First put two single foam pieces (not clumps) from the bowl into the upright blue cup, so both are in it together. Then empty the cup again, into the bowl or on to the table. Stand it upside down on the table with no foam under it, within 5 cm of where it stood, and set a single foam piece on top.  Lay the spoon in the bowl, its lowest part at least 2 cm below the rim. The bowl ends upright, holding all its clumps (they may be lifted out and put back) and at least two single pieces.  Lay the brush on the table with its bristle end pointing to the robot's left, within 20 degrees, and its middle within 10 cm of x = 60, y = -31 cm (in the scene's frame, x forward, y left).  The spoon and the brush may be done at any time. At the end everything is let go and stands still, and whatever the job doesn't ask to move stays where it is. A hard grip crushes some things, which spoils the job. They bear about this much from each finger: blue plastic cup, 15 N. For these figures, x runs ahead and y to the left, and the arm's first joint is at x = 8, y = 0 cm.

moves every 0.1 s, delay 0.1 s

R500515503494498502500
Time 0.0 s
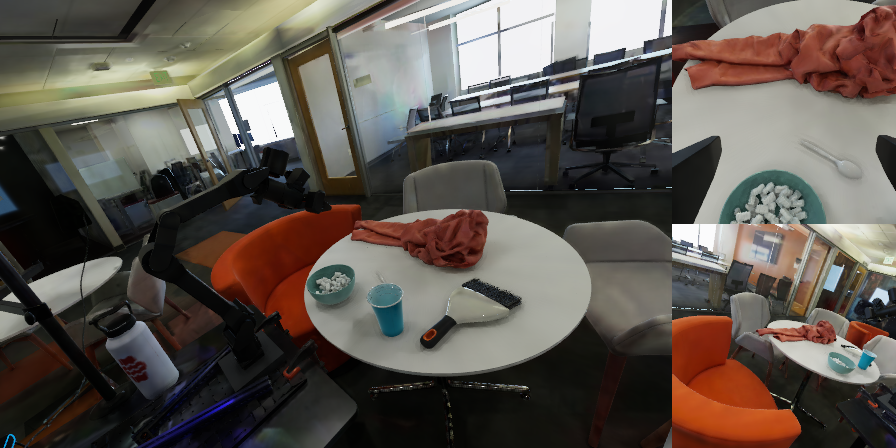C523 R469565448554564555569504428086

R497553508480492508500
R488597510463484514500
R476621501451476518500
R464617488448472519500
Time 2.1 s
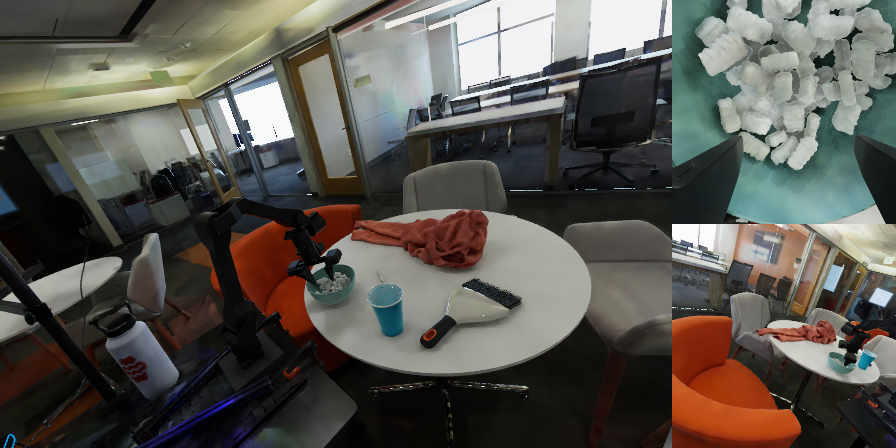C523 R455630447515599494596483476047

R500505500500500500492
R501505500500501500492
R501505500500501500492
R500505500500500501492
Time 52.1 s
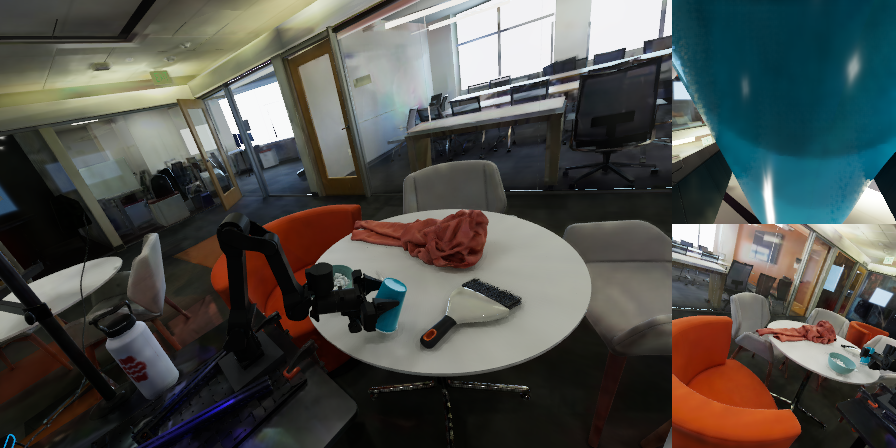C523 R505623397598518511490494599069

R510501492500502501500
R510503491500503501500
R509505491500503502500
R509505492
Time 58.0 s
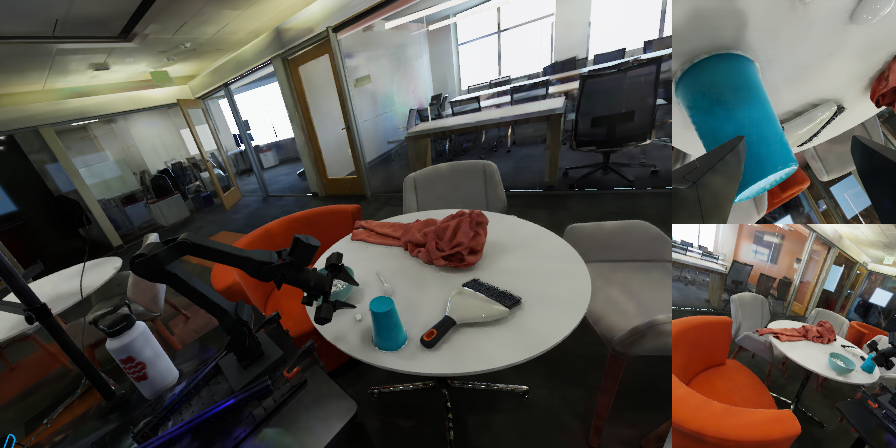C523 R480620403573567510534451580059

R498507511509508515495
R498507511508509515495
R498509510507509515495
R498509510507510515495
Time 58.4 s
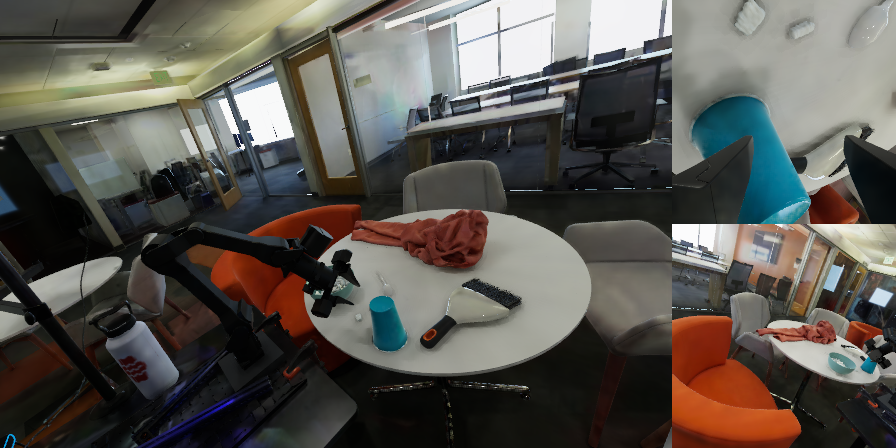C523 R479622408559580510554452569047

R499510509506510515495
R499510509505510515495
R498511508504511515495
R498511506504511514495
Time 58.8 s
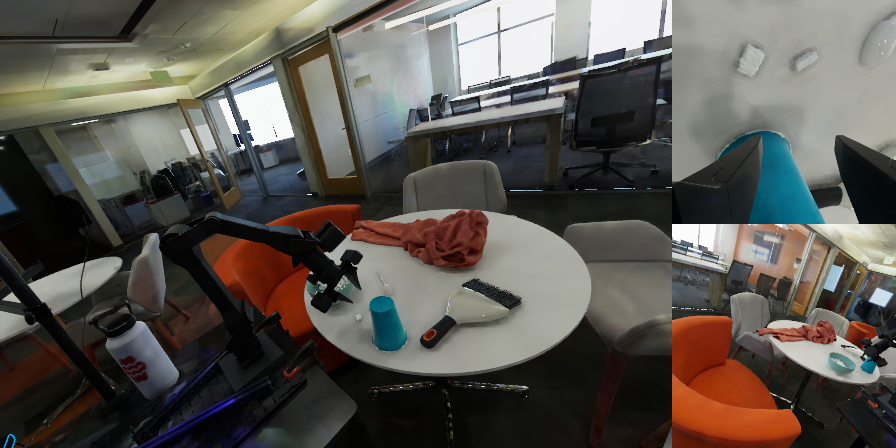C523 R479625412542590508572461557039

R498507504502507509495
R499506503502506508495
R499508503501507509495
R499508503501508509500
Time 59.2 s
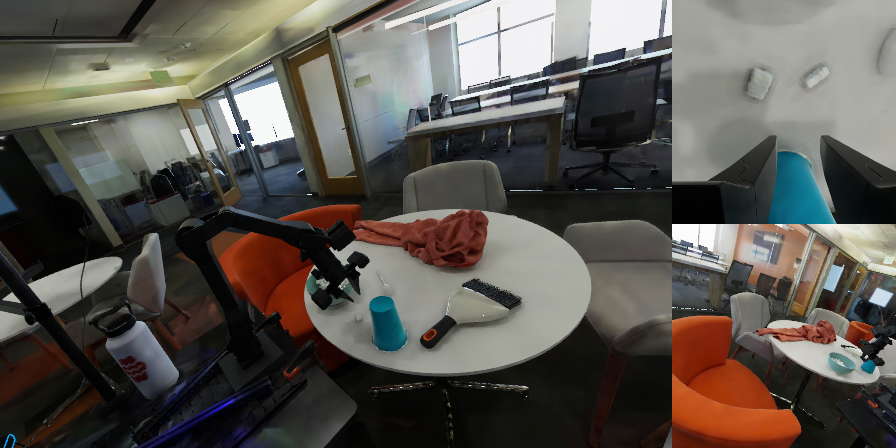C523 R479627414530595507583470548026

R499507503500508508496
R499507502500507508495
R499507502500506508500
R500506501500506507500
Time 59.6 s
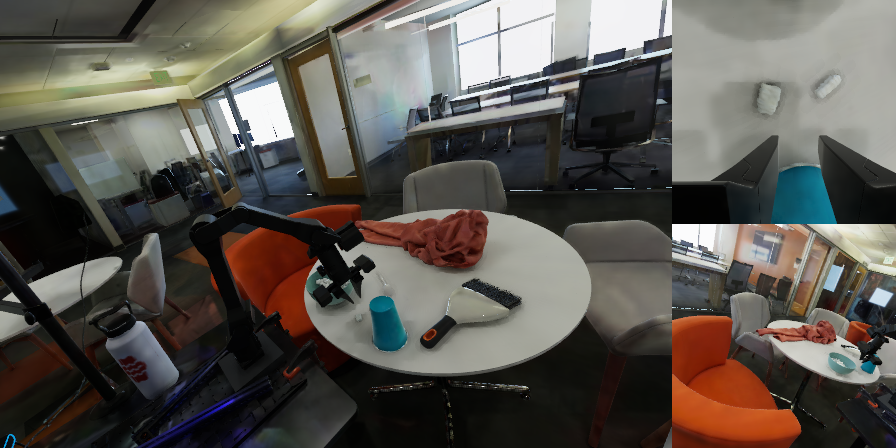C523 R479630415519598504590480539024

R500505502500505506500
R499505501500505505500
R499505501499505505500
R500505501499505505500
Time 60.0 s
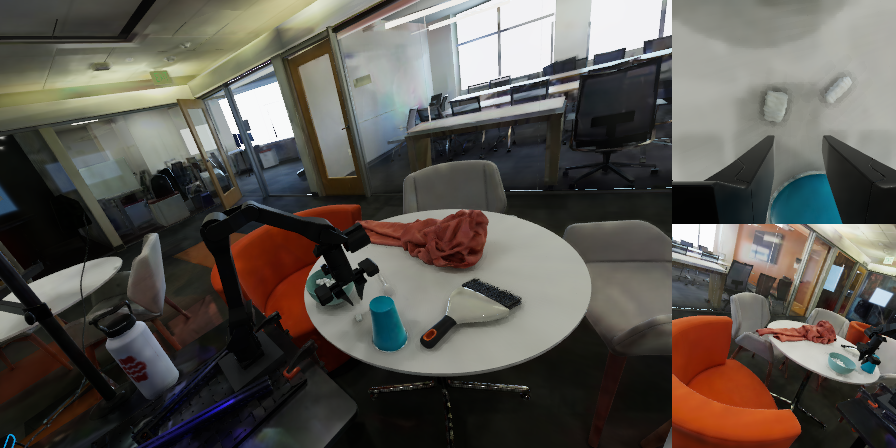C523 R479632416512599502594488532026

R500505501499504505500
R499504500500503504500
R499504500499504504500
R499504500499504504500
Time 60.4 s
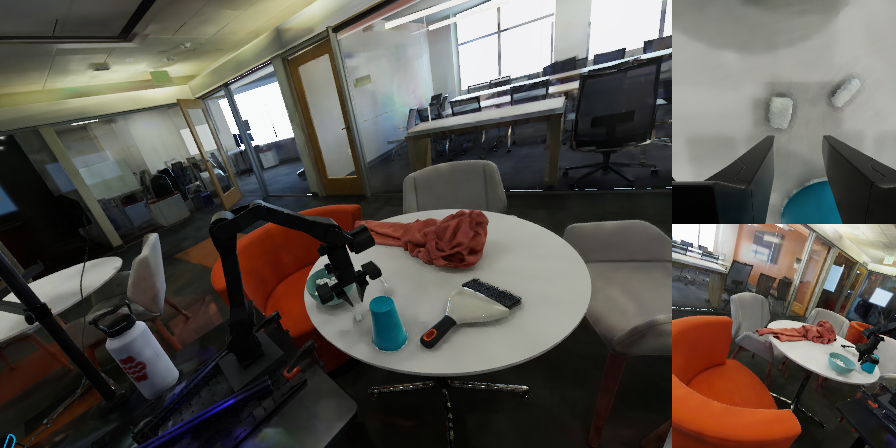C523 R479633416506600501596494527026

R500505500499505505500
R499505500499505505500
R499505501498505505500
R499504501499504504500
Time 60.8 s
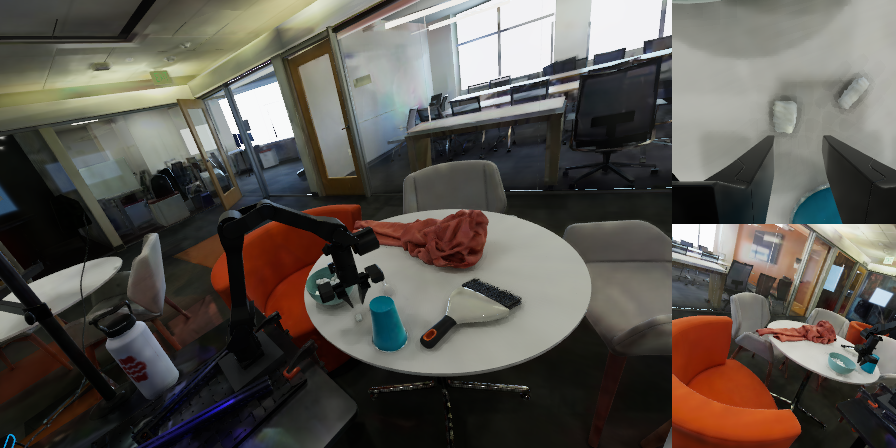C523 R479635417500600499598501521026

R500502500
hold
hold
hold
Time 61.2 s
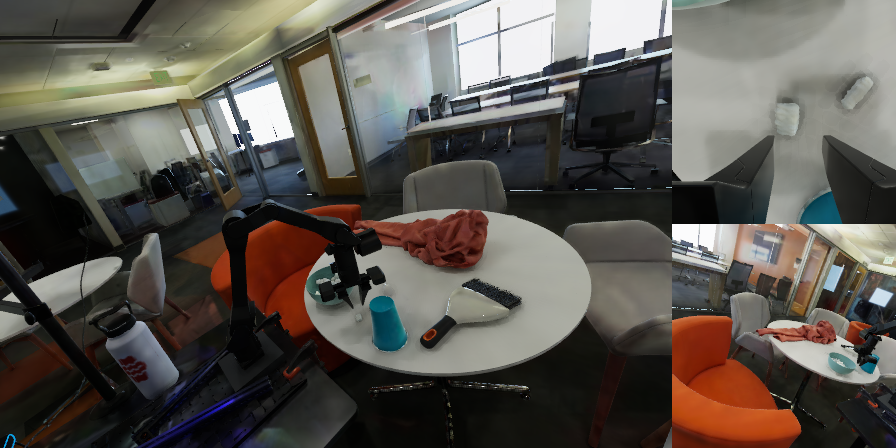C523 R480636417497600498598503518026

hold
R499506500500499500500
R498512499500498500500
R496516498500497501500
R498512499
R498512499
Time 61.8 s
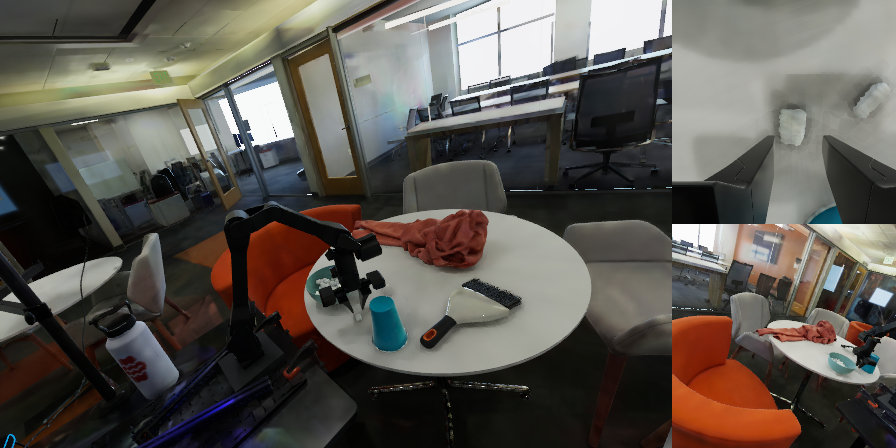C523 R479641416497600498598504521026

R499514500
R499514500
R500510500
R499508499
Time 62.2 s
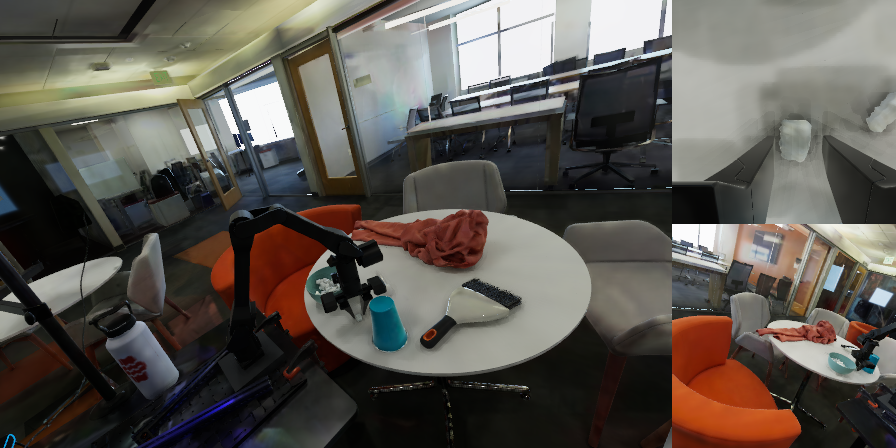C523 R478645416497600498598504521026

R500504500
hold
R500500500500500500495
R500500500500500499495
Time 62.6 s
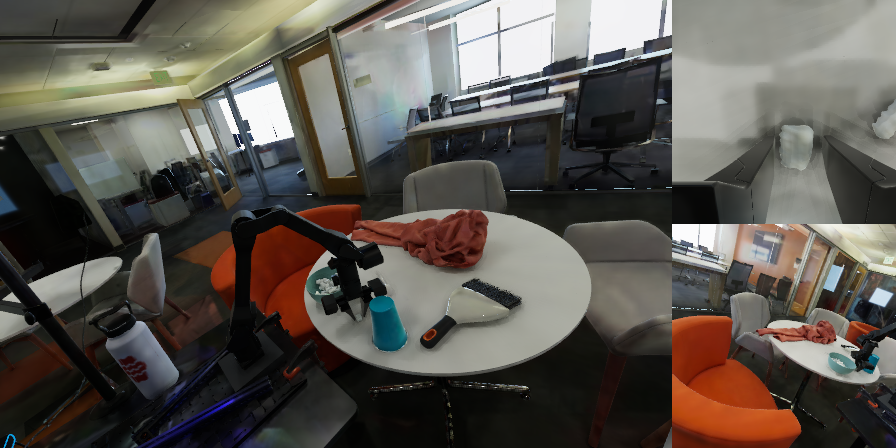C523 R478646416497600498598504521024

R500500500500500500492
R499500500500500500492
R500500499500500500492
R499500500499500500495
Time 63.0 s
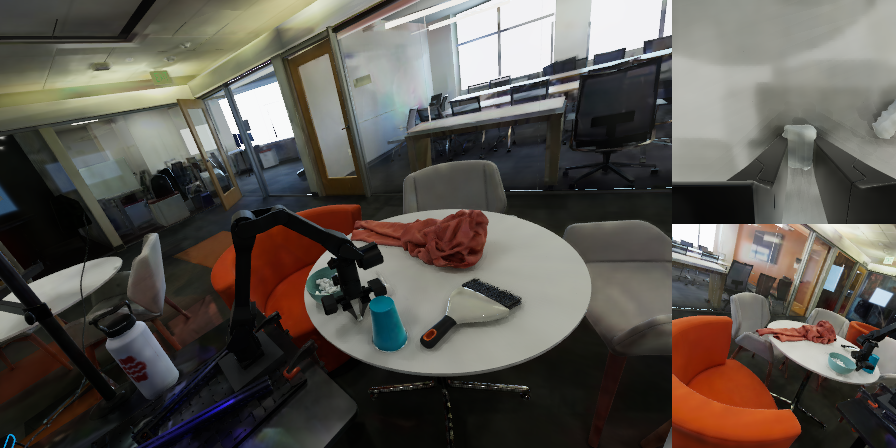C523 R478646416497600498598504521012

R500500500500500500495
R500500500500500500495
R500500500500500500506
hold
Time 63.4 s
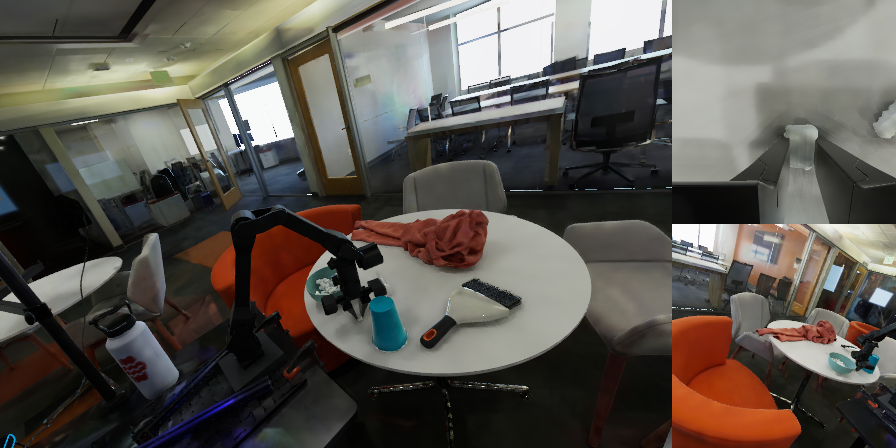C523 R478646416497600498598504521010

hold
R500494500
R501489500
R501486500
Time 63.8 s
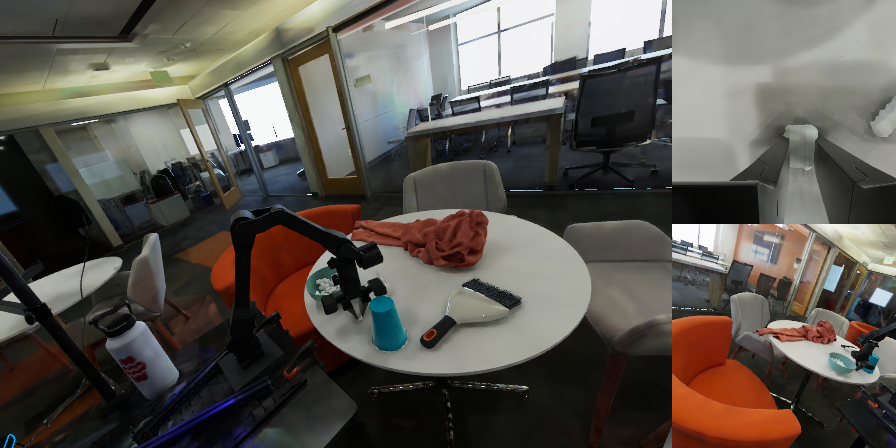C523 R478645416497600498598503521010

R500485500
R500485500
R500484500
R500485500
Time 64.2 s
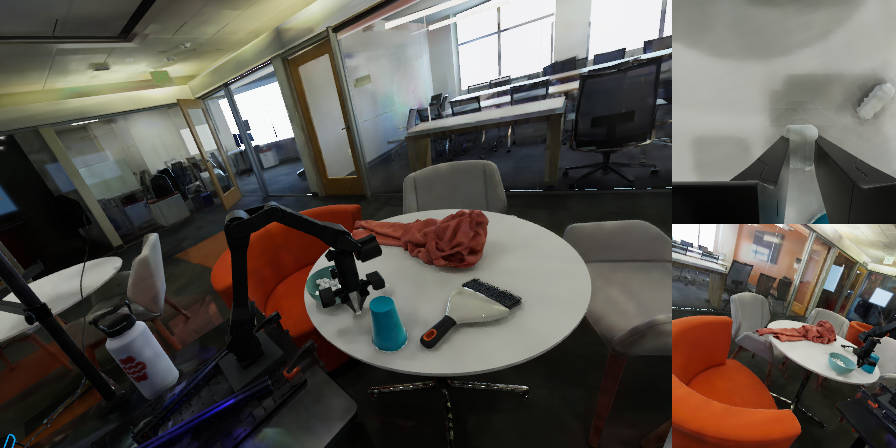C523 R478639416496600498598504521010

R500485500
R500491500
R500491500
R500488500
